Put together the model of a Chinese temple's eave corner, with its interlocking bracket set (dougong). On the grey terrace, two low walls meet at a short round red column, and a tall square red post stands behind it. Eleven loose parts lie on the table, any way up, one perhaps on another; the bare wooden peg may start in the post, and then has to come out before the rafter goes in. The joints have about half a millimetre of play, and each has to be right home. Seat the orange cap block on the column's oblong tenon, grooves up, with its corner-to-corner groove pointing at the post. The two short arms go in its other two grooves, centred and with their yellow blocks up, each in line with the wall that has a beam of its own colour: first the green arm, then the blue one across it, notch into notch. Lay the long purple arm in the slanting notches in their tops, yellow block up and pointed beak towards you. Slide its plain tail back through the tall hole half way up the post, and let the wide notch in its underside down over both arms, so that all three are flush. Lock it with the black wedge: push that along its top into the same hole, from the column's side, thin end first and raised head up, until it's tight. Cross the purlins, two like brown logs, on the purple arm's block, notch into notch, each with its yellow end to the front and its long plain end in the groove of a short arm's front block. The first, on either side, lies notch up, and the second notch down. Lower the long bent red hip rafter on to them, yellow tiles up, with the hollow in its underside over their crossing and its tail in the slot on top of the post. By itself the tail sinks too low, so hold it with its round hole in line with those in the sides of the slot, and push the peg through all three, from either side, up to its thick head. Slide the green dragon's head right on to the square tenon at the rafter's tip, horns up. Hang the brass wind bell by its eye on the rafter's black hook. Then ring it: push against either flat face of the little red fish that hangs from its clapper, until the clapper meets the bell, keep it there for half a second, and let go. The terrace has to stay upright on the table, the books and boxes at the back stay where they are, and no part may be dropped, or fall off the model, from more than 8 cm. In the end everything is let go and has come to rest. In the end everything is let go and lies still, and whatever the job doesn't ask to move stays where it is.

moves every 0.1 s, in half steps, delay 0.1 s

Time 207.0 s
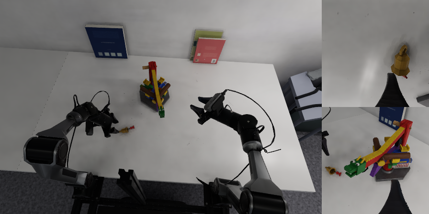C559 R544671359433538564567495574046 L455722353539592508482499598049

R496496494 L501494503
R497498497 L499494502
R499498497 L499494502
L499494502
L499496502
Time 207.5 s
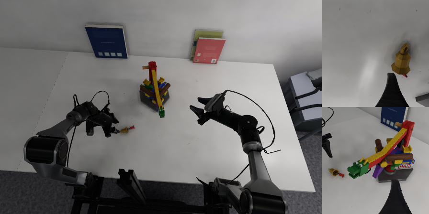C559 R543671358432537563567496575046 L455722353539592508481500598049

hold
hold
hold
L512520503
L524542506499500497500
L527558508
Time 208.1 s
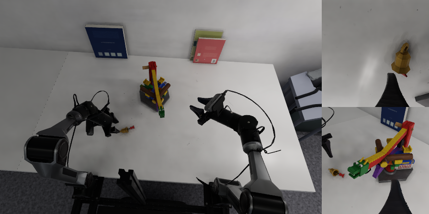C559 R543671358432537563567496574046 L456724354541591506480502598049

L527566508
L523560503
L521554503
L515542500
L512536499
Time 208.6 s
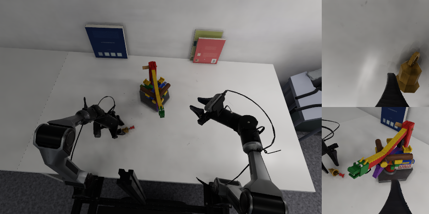C559 R543671358432537563567496574046 L461734356542591507479502598049

L506524496501502503494
L502516495500502504494
L499510493
L498508495
L496508494
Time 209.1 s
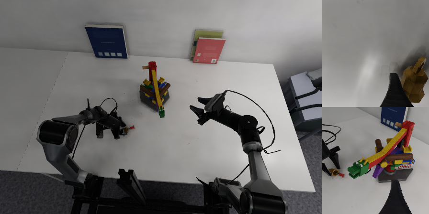C559 R543671358432537563567496574046 L462736356542591507479502598043

L496508494
L496506494501502503489
L497506497501502503489
L499504497502502501494
hold
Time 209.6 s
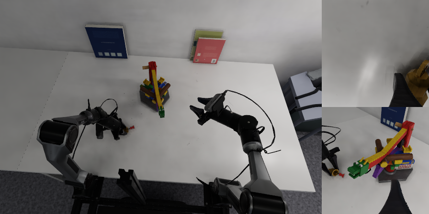C559 R543671358432537563567496574046 L462737355540591507480502598032

hold
hold
L502498501500500500468
L502498501498500499468
L502498501498500499478
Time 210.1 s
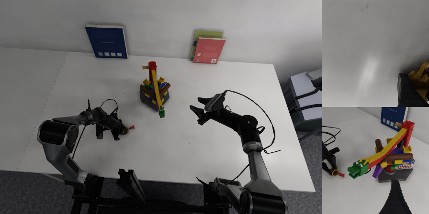C559 R543671358432537563567496574046 L462737355540591507481501598023

L501498503500500500478
L501498503500500500478
L501490503
L501482503
L501466503
L502448501
L504434502
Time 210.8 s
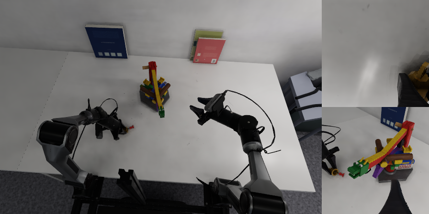C559 R543671358432537563567496574046 L462735355539592506480502598023

L504430502
L503440499
L503450499
L503468499
L502478501
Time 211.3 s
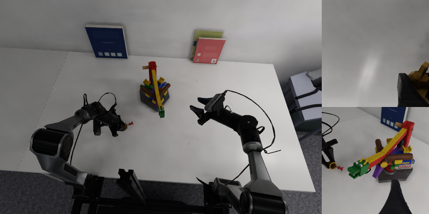C559 R543671358432537563567496574046 L462726355540592506480502598023

L502484501
L502486501
L502486501
L501486503
L501488503
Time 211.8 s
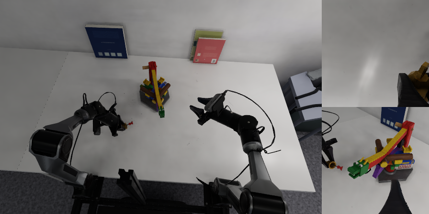C559 R543671358432537563567496574046 L462725355540592506480502598023

L501492503
hold
hold
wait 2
L499506506508510506490
L499510513519520513490
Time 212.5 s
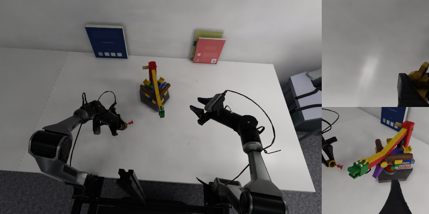C559 R543671358432537563567496574046 L462724355540592506481501598023

L500516524533536519490
L500520535543546526490
L504520541551556529490
L507520538552560532490
L513516539552562532490
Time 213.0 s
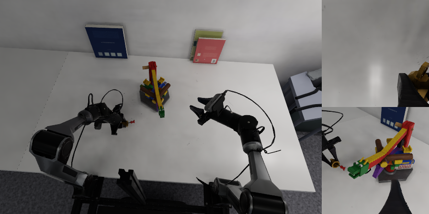C559 R543671358432537563567496574046 L463725361530593521514474596023

L519514537552564530490
L528508536552564530490
L533504534552566530490
L543496532553566528490
L547492527555566529490
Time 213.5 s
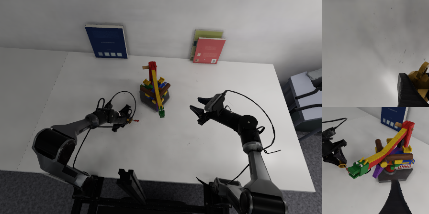C559 R543671358432537563567496574046 L469725368527588540558452566023

L556486522556566527490
L563484517555568524490
L570478509556568522490
L577474504556568521490
L581472494557568519490
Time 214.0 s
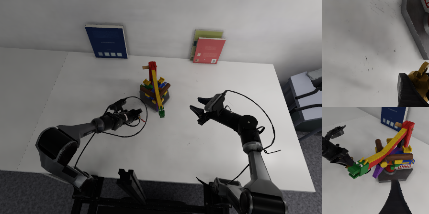C559 R543671358432537563567496574046 L481721371536575555585449513023

L586468488558566517490
L587466477558564512490
L589464467561564511490
L585464461557562510490
L580466457554558506490
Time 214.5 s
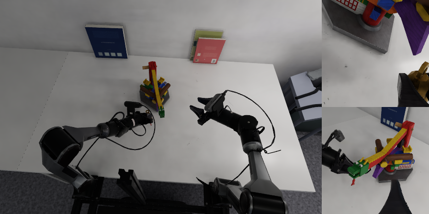C559 R543671358432537563567496574046 L498714366556558559583463458023

L571468457547550503490
L562472458543546502490
L549478474535536500490
L537484486529530500490
L523492503518518499490
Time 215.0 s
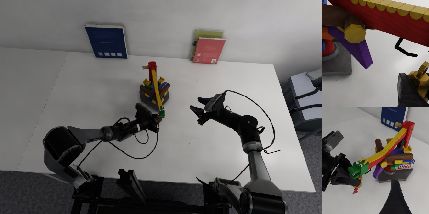C559 R543671358432537563567496575046 L509709360571545554567480428023

L512494516511510496490
L507492518507506494490
L506490511505502493490
L507490505503502493490
L507490503503502493490
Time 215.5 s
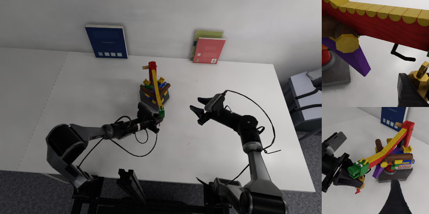C559 R543671358432537563567496575046 L509710362573545552564484424023

L507490503503502493490
L507490503503502493490
L507492503
L504496502
hold
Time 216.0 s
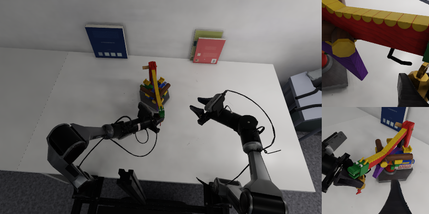C559 R543671358432537563567496575046 L511709362575542551562483423023

hold
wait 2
L500500504
L499500508
L498500510
L498500510
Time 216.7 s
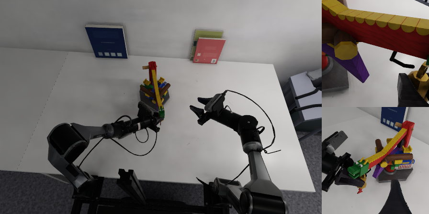C559 R543671358432537563567496575046 L511709363575541552562483424023

L499502508
L500502509
L500502509
L500502509
L498502510
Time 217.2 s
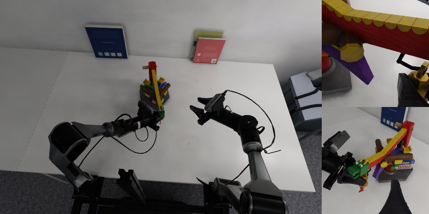C559 R543671358432537563567496575046 L510709365575542552562483424023

L498504510
L498504510
L500504509
L500502509
L500502511
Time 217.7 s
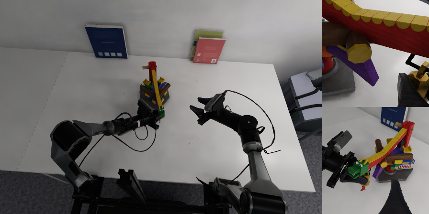C559 R543671358432537563567496575046 L510710367575542552562483424023

L498502510
L499502508
L500502504
hold
hold
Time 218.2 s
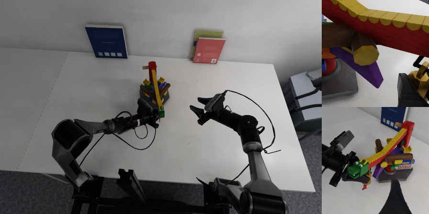C559 R543671358432537563567496575046 L510711368575541552562483424023

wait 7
L500500500500500500521
L500500500500500500521
L500500500499500502517
L498504499
L496506498
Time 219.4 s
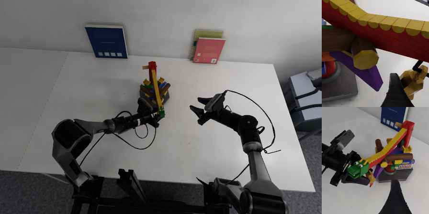C559 R543671358432537563567496575046 L510710369575541552562483423043

L496506498
L496506498
L483498490
L471490483
L462488468502502505500
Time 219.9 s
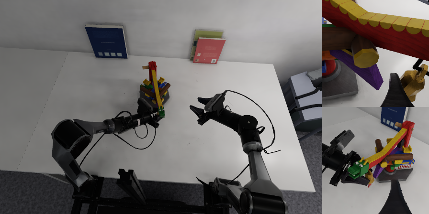C559 R543671358432537563567496575046 L509709368575541552562483424043

L457490459504506511500
L472514459510514526500
L488534464515520540500
L501556468522530554500
L508564466527536562500
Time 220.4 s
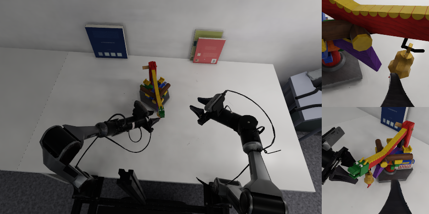C559 R543671358432537563567496575046 L503712361571551548557499418043

L512562473532542567509
L509562475534544567509
L504558480534546566505
L502554481534546566500
L498548486536546566500
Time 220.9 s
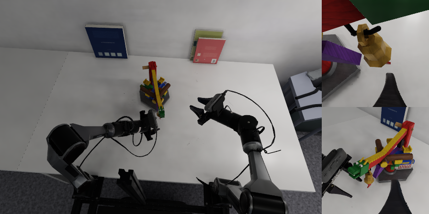C559 R543671358432537563567496575046 L505723357558570542521537409052

L494544489536546566500
L492538492537546565500
L491532496537548565500
L491524500537548565500
L490518502537548565500
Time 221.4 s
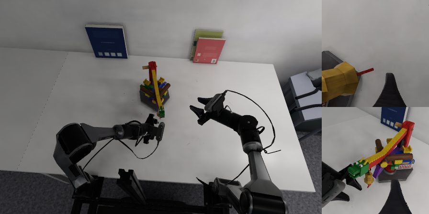C559 R543671358432537563567496575046 L503730356538581545470557423052

L491512505535546564500
L490506507537546565500
L493500510539546565500
L493494512539544565500
L496484514541542566500
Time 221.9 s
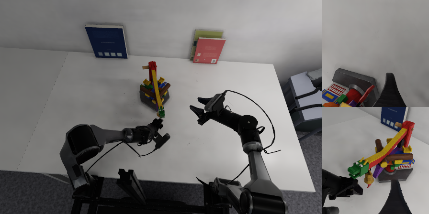C559 R543671358432537563567496575046 L503730358520581555427550454052

L498478514541542566500
L502470514541540566500
L504464515542538564500
L505466518537534560500
L506468520535528555500
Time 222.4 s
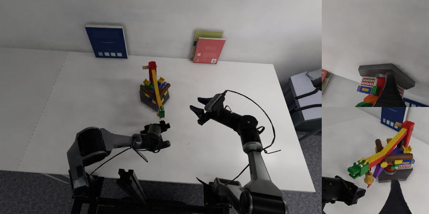C559 R543671358432537563567496575046 L504724361506569572403521488052

L506486531529522543500
L504500541522516534500
L501512542514510522500
L498516539508504512500
L494510528506500507500
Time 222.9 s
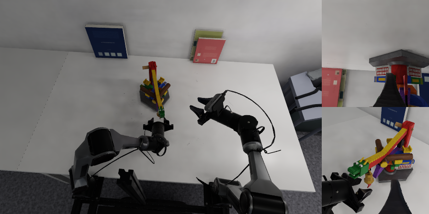C559 R543671358432537563567496575046 L506724367502560580400503501052

L498506514
L499502506
hold
hold
hold
L489500500
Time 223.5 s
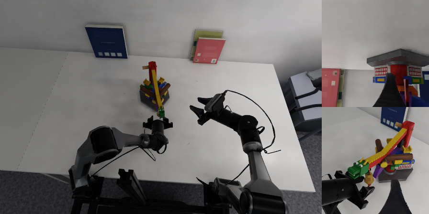C559 R543671358432537563567496575046 L506725369501560580400501501052

L481498498
L469500495
L461498494
L459496493
L459494493
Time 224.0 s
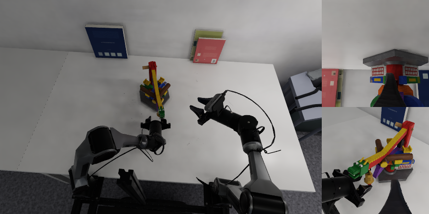C559 R543671358432537563567496575046 L501724368501559581400500501052

L464492493
L466490492
L469490491
L471490492
L479494493
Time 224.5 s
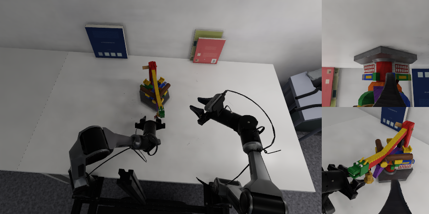C559 R543671358432537563567496575046 L495723367501559581400500501052

L486498496
L493500497
L493500497
L493500497
L493500497
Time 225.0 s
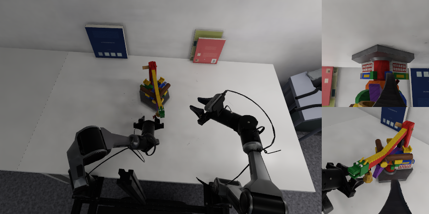C559 R543671358432537563567496575046 L494722367501559581400501501052

L495500498
hold
hold
hold
hold
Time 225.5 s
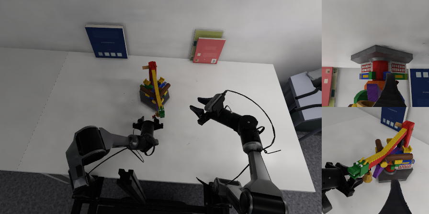C559 R543671358432537563567496575046 L494722367501559581400501501052

L504502500
L508502501
L516506503
L522508505
L528508506
L530508507
L531508503
L531508503
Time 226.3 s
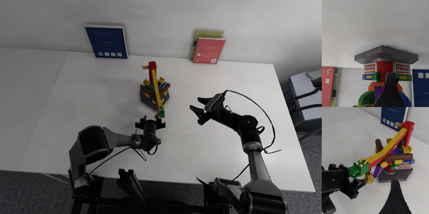C559 R543671358432537563567496575046 L498723368502559581400502501052

L530506502
L528504501
L524490485
L522478466
L517462451
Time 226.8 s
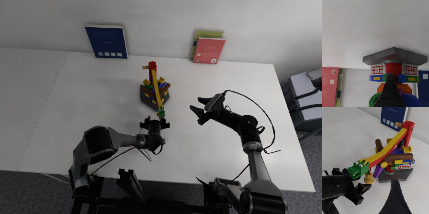C559 R543671358432537563567496575046 L503723367502559580400501502052

L514446445
L490434463500496496500
L469428482497494488500
L456446496490484469500
L452468499482476453500
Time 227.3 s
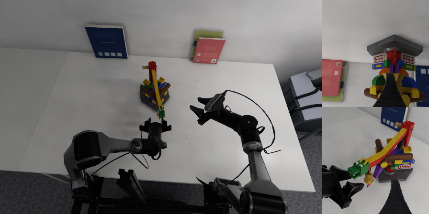C559 R543671358432537563567496575046 L501710360505560580400508499052

L458488497476470437500
L464492497471466426500
L460484502473458422500
L460478502473456422500
L471484487471462422500
